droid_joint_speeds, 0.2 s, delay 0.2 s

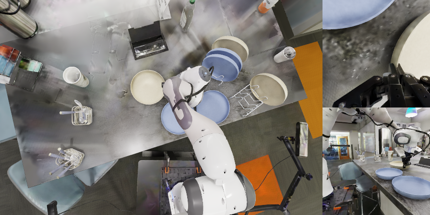R joints -1 31 6 -101 28 131 -17, 658 128 38, 0 41 -91, -1 91 41, 6. Camera 450 206 988, 10 -6 -99, 2 -100 6

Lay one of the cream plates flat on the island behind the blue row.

[0.00, 0.00, 0.00, 0.00, 0.00, 0.00, 0.00, 1.00]
